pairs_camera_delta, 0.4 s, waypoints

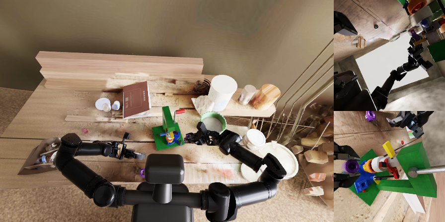R 140 182 1213, -78 7 63, 44 -66 61, 26. L -145 297 1134, 97 22 -13, -9 -17 -98, 81. Camera 1276, 2 -56 -83

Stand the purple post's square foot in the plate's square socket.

R: position x=-46 y=-28 z=+85 rotation rx=+2.1 ry=+6.9 rz=-4.7 grip=-14 | L: position x=-14 y=+21 z=+9 rotation rx=+15.5 ry=-3.0 rz=+6.9 grip=+1
